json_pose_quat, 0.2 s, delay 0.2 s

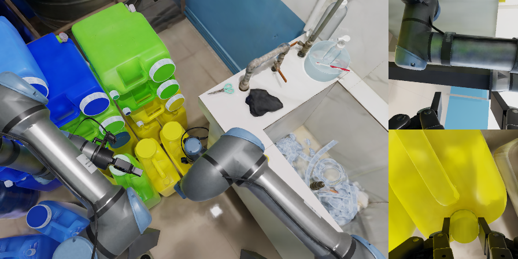R 447 114 -464, 0 0 -100, 33 -94 0, 32. L 273 276 -34, -14 -95 -27, -3 -27 96, 55. Camera 154 27 877, 34 9 -94, 20 -98 -2
{"right": {"position": [0.447, 0.114, -0.464], "rotation": [0.001, 0.986, 0.167, 0.000], "gripper": 0.032}, "left": {"position": [0.273, 0.276, -0.034], "rotation": [0.602, 0.795, -0.054, -0.048], "gripper": 0.055}}

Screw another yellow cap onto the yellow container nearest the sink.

{"right": {"rotation": [0.001, 0.986, 0.166, 0.000], "gripper": 0.000}, "left": {"position": [0.299, 0.254, 0.075], "rotation": [0.738, 0.670, -0.057, -0.060]}}
